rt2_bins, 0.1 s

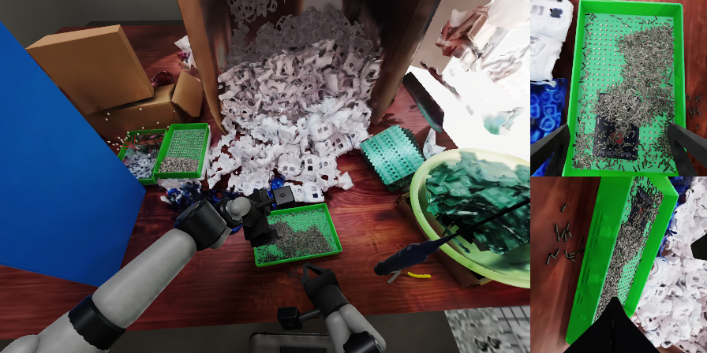R 359 57 74, 74 30 -60, 48 38 79, 0. L 460 141 107, 14 -55 -82, -97 -25 0, 81. Camera 247 144 629, 56 4 -82, 3 -100 -2

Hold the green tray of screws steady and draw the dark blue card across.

0 128 127 127 128 128 128 255 128 128 128 128 128 128 25
